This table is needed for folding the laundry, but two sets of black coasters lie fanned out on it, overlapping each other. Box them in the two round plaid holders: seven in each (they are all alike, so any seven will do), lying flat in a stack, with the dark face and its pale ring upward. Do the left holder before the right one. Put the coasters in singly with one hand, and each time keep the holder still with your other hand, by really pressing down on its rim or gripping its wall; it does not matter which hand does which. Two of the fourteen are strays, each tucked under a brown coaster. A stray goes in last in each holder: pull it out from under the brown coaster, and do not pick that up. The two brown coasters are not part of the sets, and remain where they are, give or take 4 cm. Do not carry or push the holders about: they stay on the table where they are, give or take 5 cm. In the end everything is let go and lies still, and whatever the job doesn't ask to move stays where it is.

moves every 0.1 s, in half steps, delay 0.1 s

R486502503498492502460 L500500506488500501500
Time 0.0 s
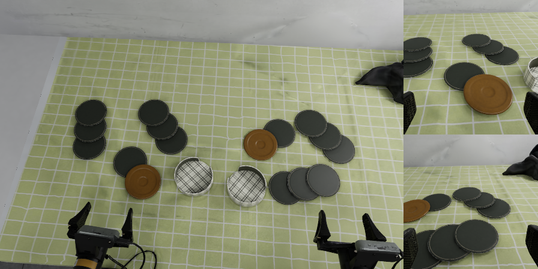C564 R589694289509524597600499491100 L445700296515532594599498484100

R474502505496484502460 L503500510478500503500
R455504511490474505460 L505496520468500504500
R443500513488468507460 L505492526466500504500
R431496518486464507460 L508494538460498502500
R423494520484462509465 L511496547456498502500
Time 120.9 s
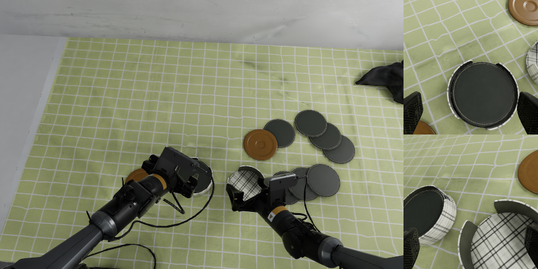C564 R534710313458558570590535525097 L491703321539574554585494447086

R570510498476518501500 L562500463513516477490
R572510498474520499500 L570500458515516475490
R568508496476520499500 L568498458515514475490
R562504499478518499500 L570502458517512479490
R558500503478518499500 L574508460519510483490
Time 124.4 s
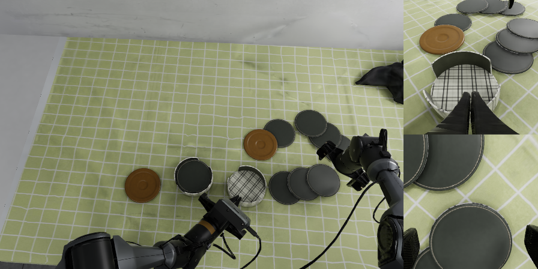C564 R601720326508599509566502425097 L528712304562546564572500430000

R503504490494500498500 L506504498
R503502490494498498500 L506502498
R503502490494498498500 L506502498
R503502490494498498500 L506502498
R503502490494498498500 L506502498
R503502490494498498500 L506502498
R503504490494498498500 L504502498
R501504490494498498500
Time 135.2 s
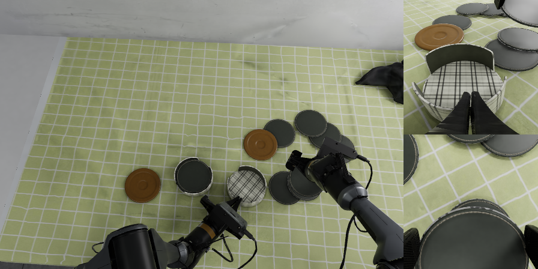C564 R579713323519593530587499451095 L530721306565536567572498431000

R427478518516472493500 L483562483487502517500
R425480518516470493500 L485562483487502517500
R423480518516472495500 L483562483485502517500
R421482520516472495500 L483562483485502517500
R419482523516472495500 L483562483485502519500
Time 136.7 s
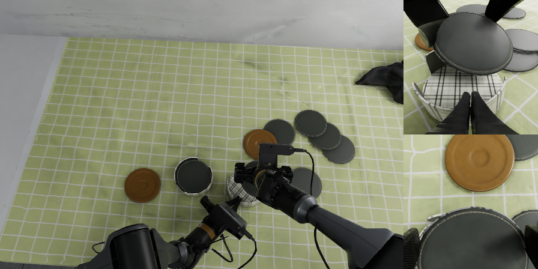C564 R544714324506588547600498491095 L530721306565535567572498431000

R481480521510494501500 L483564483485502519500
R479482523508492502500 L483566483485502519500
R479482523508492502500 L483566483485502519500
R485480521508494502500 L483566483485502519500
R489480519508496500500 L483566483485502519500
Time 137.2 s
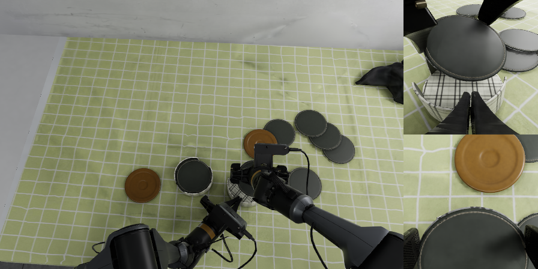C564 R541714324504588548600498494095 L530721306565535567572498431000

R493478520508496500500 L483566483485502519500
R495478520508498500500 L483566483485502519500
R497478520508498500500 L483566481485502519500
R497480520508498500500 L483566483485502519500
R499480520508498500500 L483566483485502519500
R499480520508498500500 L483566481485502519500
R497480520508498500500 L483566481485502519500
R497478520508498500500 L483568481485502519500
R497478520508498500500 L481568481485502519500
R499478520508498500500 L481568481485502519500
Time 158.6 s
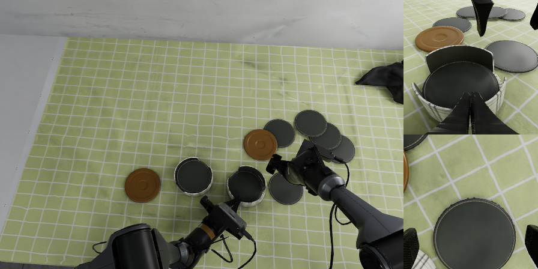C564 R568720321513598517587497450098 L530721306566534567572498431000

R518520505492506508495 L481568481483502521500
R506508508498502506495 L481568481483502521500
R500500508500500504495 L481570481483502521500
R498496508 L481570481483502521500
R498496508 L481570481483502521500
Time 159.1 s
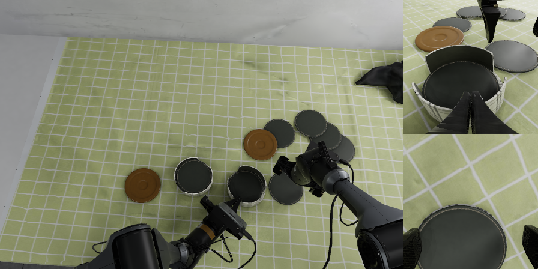C564 R573725320511599509584496446093 L530721306566534567572498431000

R498496508 L481568481483502521500
R498496508 L481568481483502521500
R498496508 L481570481483502521500
R498498506502502502506 L481570481483502521500
R498498506502502502506 L481568481483502521500
R500498504 L481570481483502521500
R500498504 L481570481483502521500
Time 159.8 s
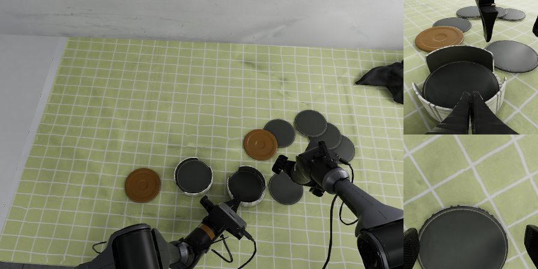C564 R573725321510599510584496446097 L530721306566534567572498431000

R500498504 L481570481483502521500
R500498506 L481570481483502521500
R500498506 L481570481483502521500
R500498504 L481570481483502521500
R498498504 L481570481483502521500
R498498504 L481568481483502521500
R498498504 L481570481483502521500
R498498504 L481570481483502521500
R498498504 L481570481483502521500
R498498504 L481568481483502521500
L481570481483502521500
L481570481483502521500
L481568481483502521500
L481568481483502521500
L481568481483502521500
R499512512 L481568481483502521500
R495522524 L481568481483502521500
R497520520 L481570481483502521500
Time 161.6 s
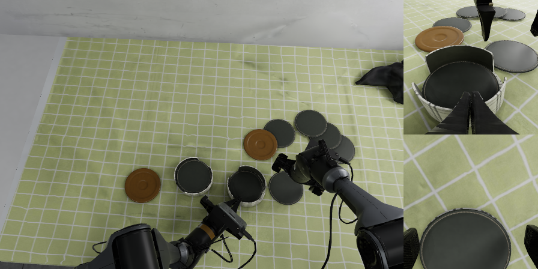C564 R572726322510599510584497446097 L530721306566534567572498431000

R499520510 L481568481483502521500
R500522502 L481568481483502521500
R498520496 L481568481483502521500
R497516488 L481568481483502521500
R495512480 L481568481483502521500
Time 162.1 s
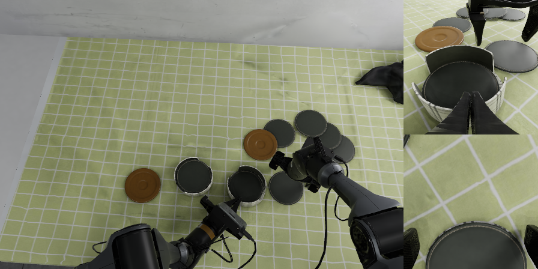C564 R571729325509599511584499445097 L530721306566534567572498431000

R493510476 L481568481483502521500
R493506478 L481568481483502521500
R493504478 L481568481483502521500
R493500480 L481568481483502521500
R493498480 L481568481483502521500
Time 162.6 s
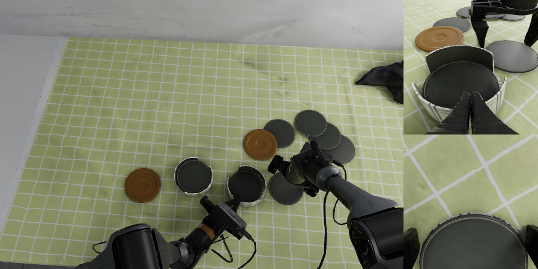C564 R570731322509599510583498445097 L530721306566534567572498431000

R493498482 L481568481483502521500
R495500484 L481568481483502521500
R495500488500496500495 L481568481483502521500
R497498490500496500495 L481568481483502521500
R499498490500496498490 L481568481483502521500
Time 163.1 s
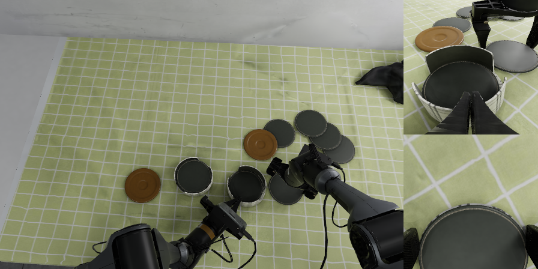C564 R569731321509599510583498444096 L530721306566534567572498431000

R500500492500498498495 L481568481483502521500
R500500492500498500495 L481568481483502521500
R498498492500496500495 L481568481483502521500
R500498492500496498505 L481568481483502521500
R500500492 L481568481483502521500
R500500492 L481568481483502521500
R500500492 L483568481483502521500
R500500492 L481568481483502521500
R500500492 L481568481483502521500
R500500492 L481568481483502521500
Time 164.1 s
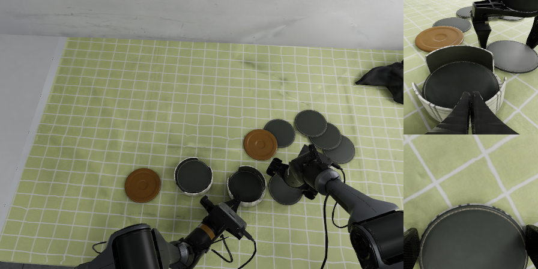C564 R569731320509599511584498445096 L530721306566534567572498431000

R500500494 L481568481483502521500
L481568481483502521500
L481568481483502521500
L481568481483502521500
R500490498 L481568481483502521500
R500480500 L481568481483502521500
R500460500504496498500 L481568481483502521500
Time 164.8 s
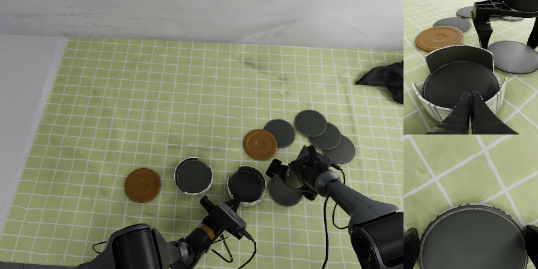C564 R569730320509599511584498446096 L530721306566534567572498431000

R500446500510494493500 L481568481483502521500
R494424502517486489500 L481568481483502521500
R492410504523482485500 L481568481483502521500
R476410505525478485500 L481568481483502521500
R462416508527474484500 L481568481483502521500
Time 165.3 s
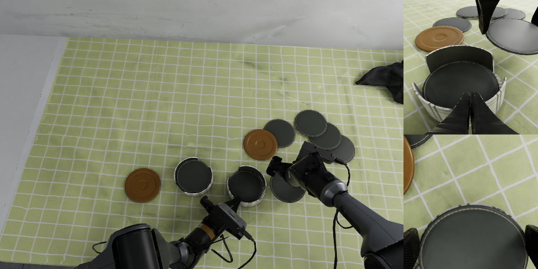C564 R567717320513596523589499454096 L530721306566534567572498431000

R443438513525470489500 L481568481483502521500
R429454518524468491500 L481568481483502521500
R443470517516476495500 L481568481483502521500
R439482519514476497500 L481568481483502521500
R429492522512474497500 L481568481483502521500
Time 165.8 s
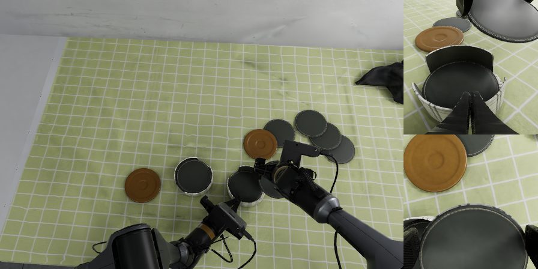C564 R556707321513591540596498474096 L530721306566534567572498431000

R425498522512474497500 L481568481483502521500
R419510523512474499500 L481568481483502521500
R421518522512476499500 L481568481483502521500
R439516519508482502500 L481568481483502521500
R455518519506488502500 L481568481483502521500
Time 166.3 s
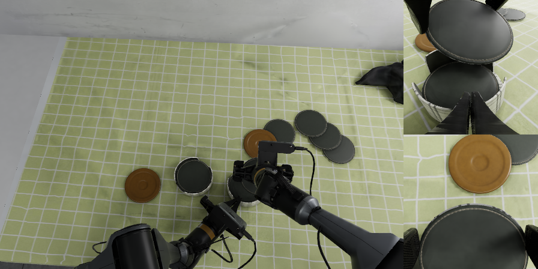C564 R542709324507588548600497491096 L530721306566534567572498431000

R465522516504492502500 L481568481483502521500
R474526507 L481568481483502521500
R482526499 L481568481483502521500
R491526490 L481568481483502521500
R497526486 L481568481483502521500
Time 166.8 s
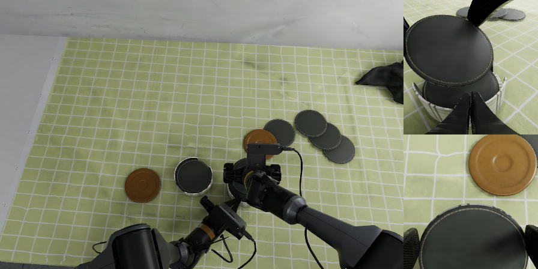C564 R536714324503586550600498496096 L530721306566534567572498431000

R499522488 L481568481483502521500
R498514494 L481568481483502521500
R498514492 L481568481483502521500
R497514490 L481570481483502521500
R499516488 L481568481483502521500
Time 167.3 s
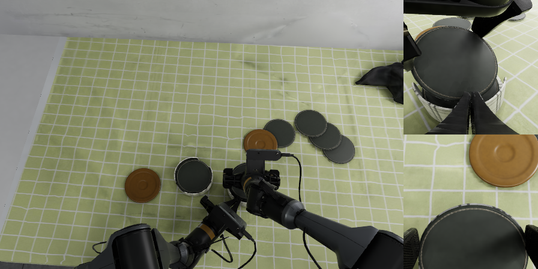C564 R536716322503586551600499496096 L530721306566534567572498431000

R499514488 L481570481483502521500
R500510494 L481570481483502521500
R500506498 L481568481483502521500
R500504500 L481568481483502521500
R498504500 L481570481483502521500
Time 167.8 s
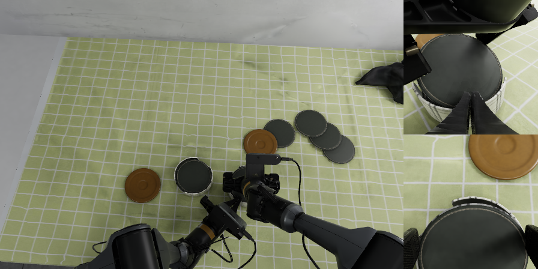C564 R536718320503586551600499496096 L530721306566534567572498431000

R498504502 L481570481483502521500
R500504502 L481568481483502521500
R500504502 L481568481483502521500
R500504502 L481568481483502521500
R500504502 L481570481483502521500
R500504502 L481570481483502521500
R500504502 L481568481483502521500
L481568481483502521500
L481570481483502521500
L481570481483502521500
L481568481483502521500
L481568481483502521500
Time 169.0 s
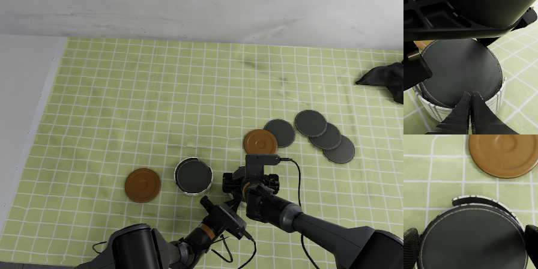C564 R536719320504586550600498496096 L530721306566534567572498431000

L481570481483502521500
R500498502500500500514 L481570481483502521500
L481568481483502521500
L481568481483502521500
L481570481483502521500
L481570481483502521500
L481570481483502521500
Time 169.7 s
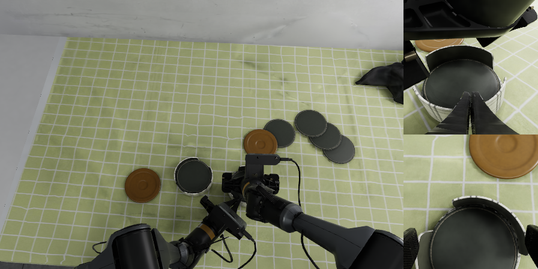C564 R536719320504586550600498496098 L530721306566534567572498431000

R513484513498498500500 L481570481483502521500
R526470527496496500500 L481570481483502521500
R551464549494494500500 L481568481483502521500
R568466566492492500500 L481568481483502521500
R581480580492488500500 L481570481483502521500
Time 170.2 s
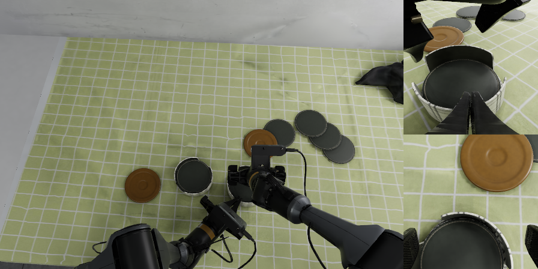C564 R541715326503588547600498497098 L530721306566534567572498431000

R583490586492486500500 L481570481483502521500
R585498587490484501500 L481570481483502521500
R585504587490484501500 L481570481483502521500
R585506587490484501500 L481570481483502521500
R587508585488486501500 L481570481483502521500
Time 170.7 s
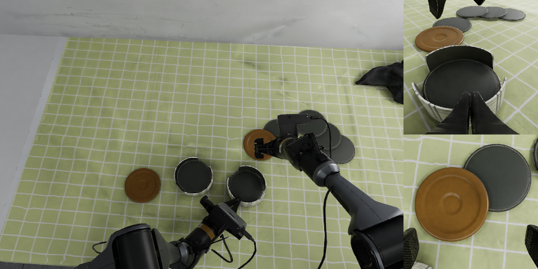C564 R559714344499591542600499505098 L530721306566534567572498431000

R589508583488486499500 L481570481483502521500
R589508581488486499500 L481570481483502521500
R587510581486486499500 L481570481483502521500
R587512579484486499500 L481570481483502521500
R576520570482488499500 L481570481483502521500
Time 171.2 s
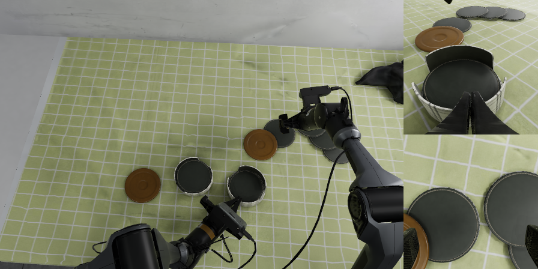C564 R576715362497593535599499513098 L530721306566534567572498431000

R567526558480488499500 L481570481483502521500
R548528541480490499500 L481570481483502521500
R536528528482492499500 L481570481483502521500
R519516511488496499495 L481570481483502521500
R508506500494498500495 L481570481483502521500
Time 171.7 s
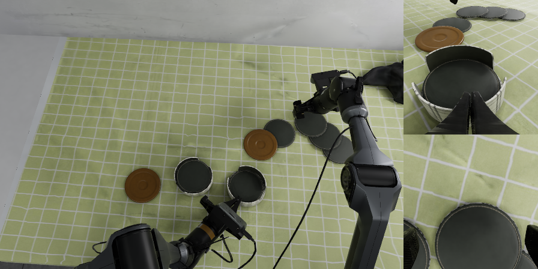C564 R590721376496597524598499520098 L530721306566534567572498431000

R502498496496498500495 L481570481483502521500
R502496498 L481570481483502521500
R502496498 L481570481483502521500
R502498496 L481570481483502521500
R502498496 L481570481483502521500
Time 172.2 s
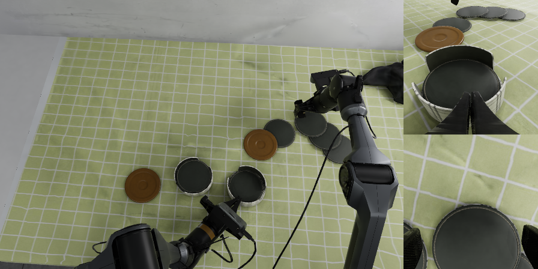C564 R590722377496598521598500521092 L530721306566534567572498431000

R502498496 L481570481483502521500
R502498496500500500506 L481570481483502521500
R502498496500500500506 L481570481483502521500
R502498496 L481570481483502521500
R502496498 L481570481483502521500
R502496498 L481570481483502521500
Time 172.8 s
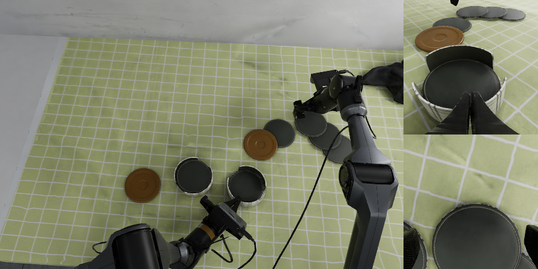C564 R590722376495598521598500521097 L530721306566534567572498431000

R502496498 L481570481483502521500
R502496498 L481570481483502521500
R502496498 L481570481483502521500
R502496498 L481570481483502521500
R502496498 L481570481483502521500
R502496498 L481570481483502521500
R502496498 L481570481483502521500
R502496498 L481570481483502521500
R502496500 L481570481483502521500
R502496502 L481570481483502521500
R502496502 L481570481483502521500
L481570481483502521500
L481570481483502521500
L481570481483502521500
L481570481483502521500
L481570481483502521500
L481570481483502521500
L481570481483502521500
L481570481483502521500
L481570481483502521500
R498510508 L481570481483502521500
R499520514498500498500 L481570481483502521500
R499530522496500498500 L481570481483502521500
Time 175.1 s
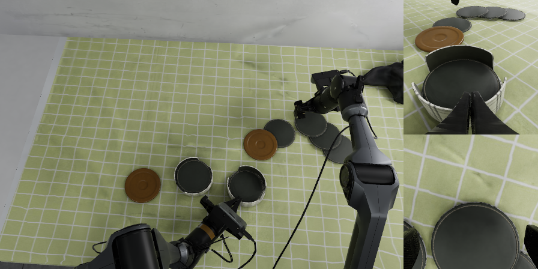C564 R591722377496598521598500521097 L530721306566534567572498431000

R499538520492500496500 L481570481483502521500
R496542506490500497500 L481570481483502521500
R496540496490500499500 L481570481483502521500
R495530490492502498500 L481570481483502521500
R495522488492502500500 L481570481483502521500
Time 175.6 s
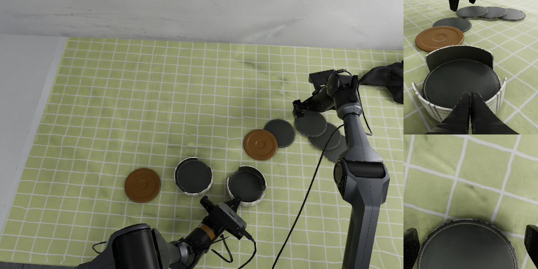C564 R592728380497598519598499522097 L530721306566534567572498431000

R497516482494502500500 L481570481483502521500
R499516478494500500500 L481570481483502521500
R497510480 L481570481483502521500
R497502486 L481570481483502521500
R497500484 L481570481483502521500
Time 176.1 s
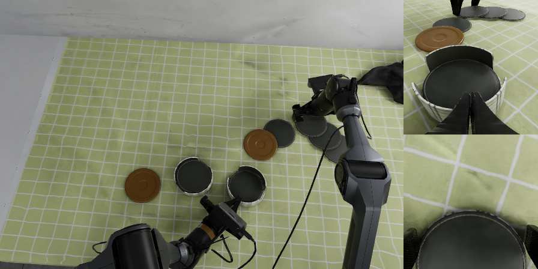C564 R592730377497599516598499521097 L530721306566534567572498431000

R497502488 L481570481483502521500
R500502492 L481570481483502521500
R500502494 L481570481483502521500
R500502494498500500495 L481570481483502521500
R500504494498500500495 L481570481483502521500
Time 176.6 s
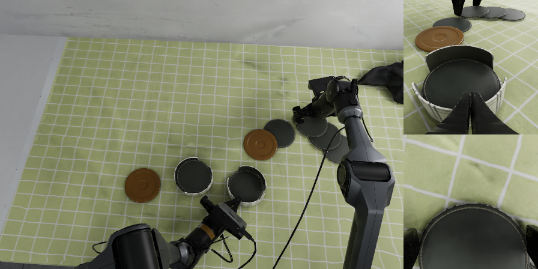C564 R592730375497599516598499522097 L530721306566534567572498431000

R500504496498500500490 L481570481483502521500
R500502496498500500495 L481570481483502521500
R500502496498500500495 L481570481483502521500
R500502498498500500495 L481570481483502521500
R500502496498500500505 L481570481483502521500
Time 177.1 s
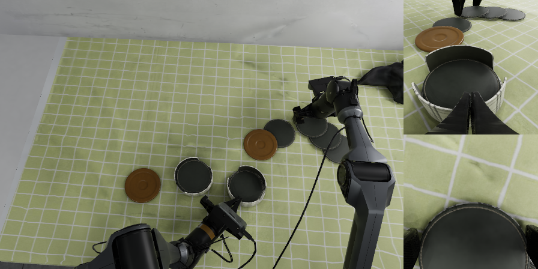C564 R592730375497599516598499522096 L530721306566534567572498431000

R500502496 L481570481483502521500
R500504496 L481570481483502521500
R500502496 L481570481483502521500
R500502496 L481570481483502521500
R500502496 L481570481483502521500
R500502496 L481570481483502521500
R500502496 L481570481483502521500
R500504496 L481570481483502521500
L481570481483502521500
L481570481483502521500
L481570481483502521500
L481570481483502521500
L481570481483502521500
L481570481483502521500
L481570481483502521500
L481570481483502521500
R500492498 L481570481483502521500
R500482498 L481570481483502521500
R492466494508502502500 L481570481483502521500
R483450489516504503500 L481570481483502521500
R467430482530508504500 L481570481483502521500
R451416479540510506500 L481570481483502521500
R438424473540512508500 L481570481483502521500
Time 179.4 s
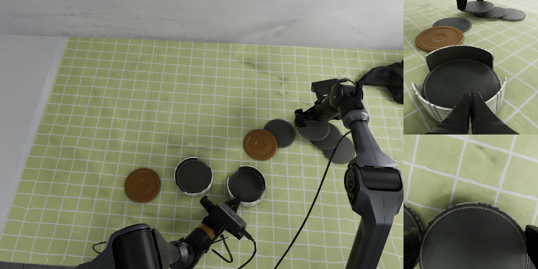C564 R590723369497598521598499520096 L530721306566534567572498431000

R430436472536510508500 L481570481483502521500
R430446468532510506500 L481570481483502521500
R451464483522508505500 L481570481483502521500
R451474481518508503500 L481570481483502521500
R444480473516508503500 L481570481483502521500
